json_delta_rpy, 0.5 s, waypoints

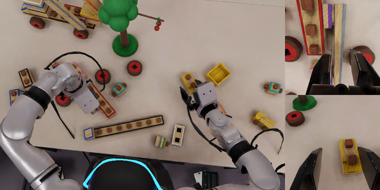R 353 -155 68, 78 46 -42, 50 -86 -1, 48. L 293 184 61, -5 0 -100, -70 72 3, 25. Camera 75 -31 917, 27 2 -96, 9 -100 0

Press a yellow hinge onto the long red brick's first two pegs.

{"right": {"position": {"x": -8.4, "y": -33.9, "z": -35.9}, "rotation": {"roll": -2.6, "pitch": 4.2, "yaw": 3.2}, "grip": 0.57}, "left": {"position": {"x": 0.4, "y": 0.1, "z": 0.4}, "rotation": {"roll": -0.2, "pitch": -0.1, "yaw": 0.1}, "grip": 0.30}}
